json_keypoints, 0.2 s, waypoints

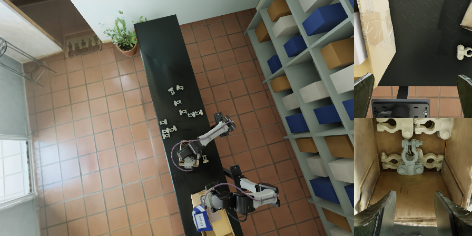R 332 -93 178, 11 31 -95, 94 -35 0, 39. L 277 175 329, 52 1 -85, -1 -100 -1, 87. Camera 411 -145 1331, -4 -17 -98, -97 25 0
{"right": {"points": [318.6, -129.2, 291.3, 304.2, -82.1, 177.9, 359.7, -103.1, 177.7]}, "left": {"points": [214.2, 174.4, 430.9, 276.2, 121.7, 327.8, 277.3, 228.7, 329.3]}}

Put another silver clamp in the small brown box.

{"right": {"points": [312.6, -130.8, 302.4, 297.9, -83.6, 189.1, 353.8, -104.7, 188.8]}, "left": {"points": [214.1, 174.5, 431.0, 276.2, 121.8, 327.9, 277.3, 228.8, 329.4]}}
